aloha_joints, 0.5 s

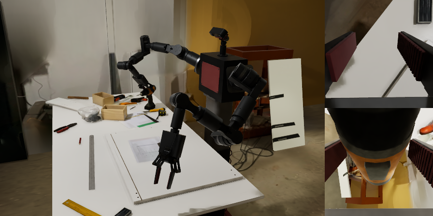R joints -57 14 54 -102 95 123 7, 248 -596 161, -56 -41 -72, 59 -81 0, 76. L joints 49 64 -103 -83 -12 109 -45, 591 669 147, 34 26 -91, 61 -79 0, 54. Camera 935 1615 851, -32 -88 -34, -94 34 0
[0.859, 1.119, -1.790, -1.453, -0.211, 1.900, -0.786, 0.64, -0.987, 0.243, 0.941, -1.783, 1.662, 2.146, 0.127, 0.89]

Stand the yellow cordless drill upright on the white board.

[0.859, 1.119, -1.790, -1.453, -0.211, 1.900, -0.786, 0.66, -0.987, 0.243, 0.941, -1.783, 1.662, 2.146, 0.127, 0.20]
